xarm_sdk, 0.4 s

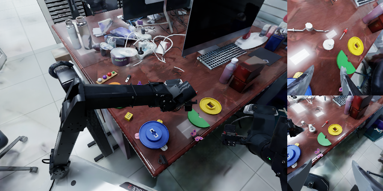R 290 -269 209, 74 17 -65, 22 -98 0, 85. L 402 -52 112, 65 -12 -75, 18 -94 30, 58. Camera -43 -61 654, 61 24 -75, 36 -93 0
right.set_servo_cartesian([290.3, -268.8, 209.2, -179.8, -49.1, 12.6])
right.set_gripper_position(821)
left.set_servo_cartesian([401.8, -52.3, 112.4, 158.2, -35.8, 24.0])
left.set_gripper_position(564)

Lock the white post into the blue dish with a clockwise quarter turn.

right.set_servo_cartesian([294.4, -268.8, 208.7, -180.1, -49.8, 13.3])
right.set_gripper_position(830)
left.set_servo_cartesian([449.2, -62.7, 59.1, 179.8, -45.0, 10.6])
left.set_gripper_position(574)
